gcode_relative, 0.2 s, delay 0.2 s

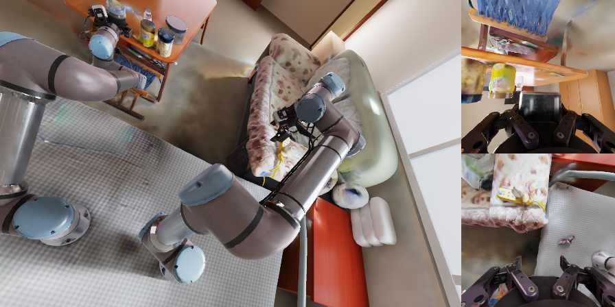R 561 -331 282, 1 0 -100, -99 -14 -1, 87. L 884 555 85, 92 34 -21, -35 94 0, 85. Camera -6 -12 801, 55 -25 -79, 26 -85 45

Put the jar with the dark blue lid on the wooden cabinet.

T1 G91 G1 X-0.4 Y-0.1 Z0.5
T2 G91 G1 X8.6 Y-38.0 Z2.3 A0.0 B0.1 C-3.4 S44.9
